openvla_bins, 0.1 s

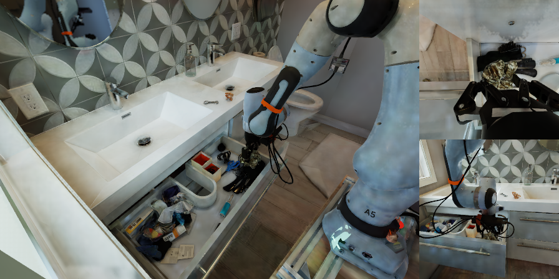R 199 87 973, 8 81 58, -62 50 -60, 66. Camera 524, 0 -77 -64

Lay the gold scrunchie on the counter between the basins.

127 125 127 128 128 128 79
